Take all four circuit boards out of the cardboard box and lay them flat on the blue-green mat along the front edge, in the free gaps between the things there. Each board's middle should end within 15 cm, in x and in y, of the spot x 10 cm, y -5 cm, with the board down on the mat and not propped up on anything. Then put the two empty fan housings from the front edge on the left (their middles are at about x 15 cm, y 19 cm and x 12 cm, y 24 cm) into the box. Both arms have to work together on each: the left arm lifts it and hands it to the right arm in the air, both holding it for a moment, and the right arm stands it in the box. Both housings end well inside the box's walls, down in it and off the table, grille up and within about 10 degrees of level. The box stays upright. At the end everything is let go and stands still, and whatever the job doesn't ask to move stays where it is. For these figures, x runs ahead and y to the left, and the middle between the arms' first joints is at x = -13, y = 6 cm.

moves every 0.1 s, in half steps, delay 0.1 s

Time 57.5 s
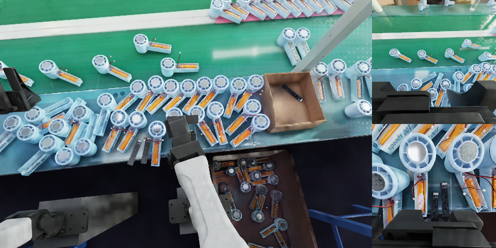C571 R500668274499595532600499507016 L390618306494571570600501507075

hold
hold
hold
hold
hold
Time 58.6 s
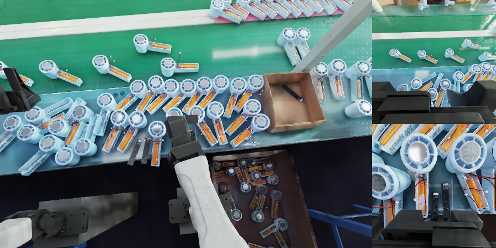C571 R499669275498595532600500507018 L390618306494571570600501507075

R506494494
R504490497501500498491
R504482497501500498491
R504476497
R504464497
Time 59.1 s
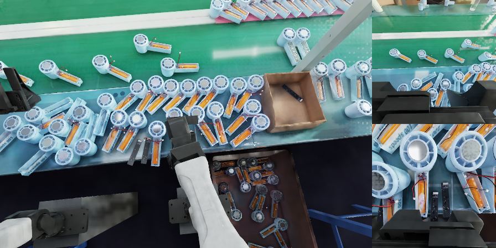C571 R499669274498595532600500507020 L390618306494571570600501507075

R503454502
R501430507
R501414507
R513388510
R523372508502502497500
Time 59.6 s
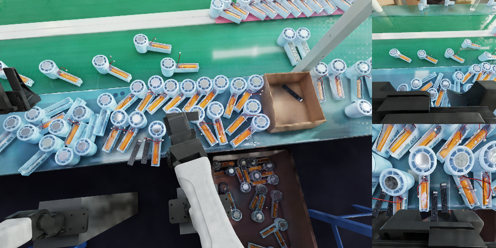C571 R499660275498594533600500508021 L390618306494571570600501507075

R562390521504504493500
R589418529506502490500
R627458543506502485496
R639478559507498483500
R647486582511494483495
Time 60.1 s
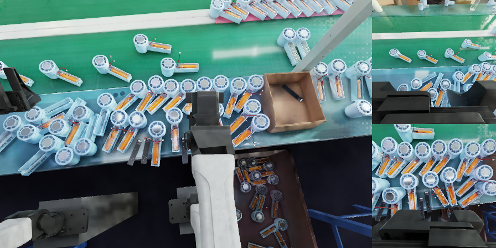C571 R516645283505593538600496497018 L390618306494571570600501507075

R648480605523490483500
R651472623532488479500
R656468630536488476500
R662468633536490476495
R664468632536494476495
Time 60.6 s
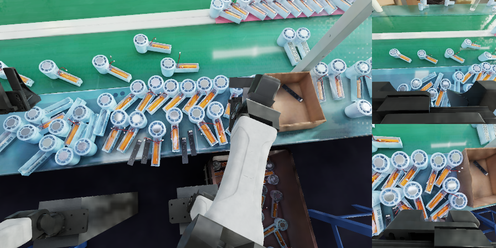C571 R546647297514590541599489492014 L390618306494571570600501507075

R667466632534496476495
R666464629534498476500
R667464627532500475500
R669466624532502475500
R667468620530502475500
